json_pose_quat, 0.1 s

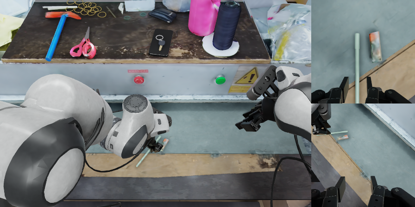R 401 -266 299, 25 35 -90, 76 -65 -4, 44. L 432 37 51, 10 -8 -99, -58 -82 1, 33. Camera -2 7 933, 59 0 -80, 0 -100 0
{"right": {"position": [0.401, -0.266, 0.299], "rotation": [0.110, -0.886, -0.407, -0.193], "gripper": 0.044}, "left": {"position": [0.432, 0.037, 0.051], "rotation": [0.024, 0.951, -0.301, 0.060], "gripper": 0.033}}

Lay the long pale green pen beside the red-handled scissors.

{"right": {"position": [0.420, -0.271, 0.298], "rotation": [0.103, -0.876, -0.424, -0.207]}, "left": {"rotation": [0.023, 0.951, -0.301, 0.061], "gripper": 0.032}}
